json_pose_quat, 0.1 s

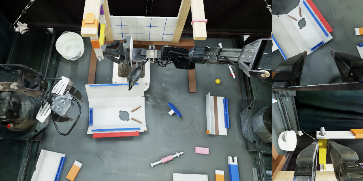R 196 160 210, 0 100 -2, -3 2 100, 17. L 5 238 132, -13 -51 -85, -89 43 -13, 59. Camera -183 23 836, 36 2 -93, 5 -100 0
{"right": {"position": [0.196, 0.160, 0.210], "rotation": [0.010, -0.011, 0.714, 0.700], "gripper": 0.017}, "left": {"position": [0.005, 0.238, 0.132], "rotation": [0.195, 0.496, -0.823, 0.194], "gripper": 0.059}}

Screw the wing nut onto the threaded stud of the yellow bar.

{"right": {"position": [0.198, 0.160, 0.211], "rotation": [0.009, -0.011, 0.713, 0.701], "gripper": 0.005}, "left": {"position": [-0.027, 0.245, 0.128], "rotation": [0.217, 0.509, -0.823, 0.128], "gripper": 0.060}}
